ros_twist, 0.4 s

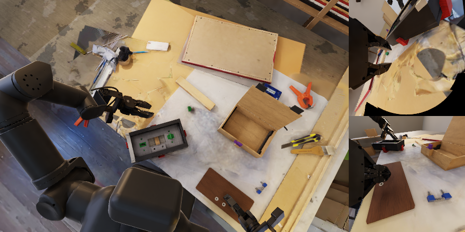R 141 -314 34, 41 57 -71, -41 -57 -71, 0. L 399 175 49, 28 -72 -63, 72 59 -37, 49. Camera 158 -38 957, 27 9 -96, 36 -93 1

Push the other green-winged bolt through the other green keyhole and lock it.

right_twist: {linear: {x: 0.000, y: 0.000, z: 0.000}, angular: {x: 0.00, y: 0.00, z: 0.00}}
right_gripper: {position: 0.000}
left_twist: {linear: {x: 0.030, y: -0.027, z: -0.007}, angular: {x: 0.12, y: -0.04, z: -0.07}}
left_gripper: {position: 0.048}
